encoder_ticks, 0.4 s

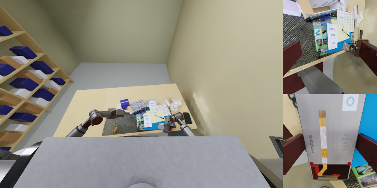R joints 107 -78 -119 -65 19 76 -48, 307 -280 12, 0 0 -100, 93 -36 0, 72. L joints -81 -75 129 -117 -26 61 -44, 374 159 243, 26 -64 -72, 0 -75 66, 83. Torso joints 306. Base. Camera 63 0 1015, 60 0 -80, -1 -100 0
3265,1161,694,1305,2264,2908,1498,72,1131,1194,3516,717,1754,2741,1545,83,306,0,0,2048

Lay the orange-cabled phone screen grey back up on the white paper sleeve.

3261,1168,698,1255,2264,2951,1505,65,1131,1194,3516,717,1754,2741,1545,84,306,0,0,2048
